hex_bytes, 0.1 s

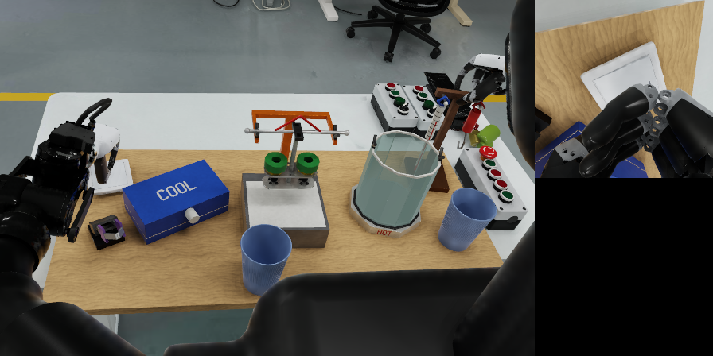R 425 513 789, -71 70 13, 8 -9 99, 28, tips -47 126 178, -51 178 196, -54 128 145, -73 134 134, -93 140 125. L -231 666 673, 22 95 21, 5 -22 97, 0, tips 35 119 188, 36 156 198, 41 122 149, 63 127 142, 84 130 134. Camera 742, 7 70 71, 99 -10 0

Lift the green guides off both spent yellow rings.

8197E578B8048157D88D07FF7F4804803813800800800800800800800800800800800800800800800800FFF800800800800800800800800800800800800800800800
